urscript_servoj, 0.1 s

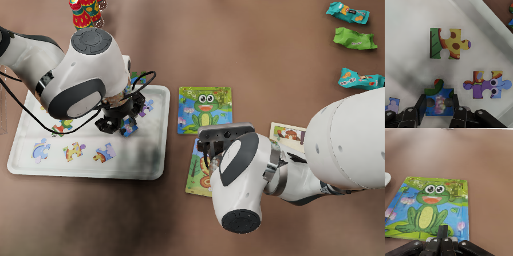R joints 63 33 -3 -124 -104 139 149, 393 -57 19, 78 9 -62, 11 -99 0, 0. L joints -32 22 -8 -132 9 154 -91, 400 191 23, 0 0 -100, 70 -71 0, 39. Camera 8 -14 861, 42 3 -91, 4 -100 -1
servoj([1.1082, 0.5674, -0.0535, -2.1645, -1.8175, 2.4294, 2.6007]) # right
rq_move(255) # right
servoj([-0.5510, 0.3864, -0.1461, -2.3075, 0.1490, 2.6794, -1.5831]) # left
rq_move(141) # left

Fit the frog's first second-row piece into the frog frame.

servoj([1.0989, 0.6031, -0.0496, -2.1447, -1.8136, 2.4523, 2.6000]) # right
servoj([-0.4911, 0.3878, -0.2464, -2.2014, 0.1947, 2.5666, -1.1767]) # left
rq_move(255) # left
